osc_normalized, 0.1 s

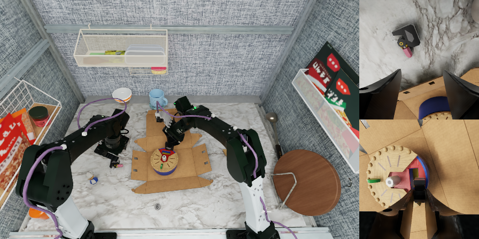R 380 14 100, -1 68 -73, 94 -24 -24, 16. L 337 246 82, 16 30 -94, 95 -32 5, 64. Camera -76 -17 806, 65 -2 -76, -2 -100 1

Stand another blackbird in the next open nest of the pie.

[-0.002, 0.002, -0.002, 0.000, 0.000, 0.000, 1.00, -0.001, 0.008, -0.008, 0.001, 0.001, 0.022, -0.50]
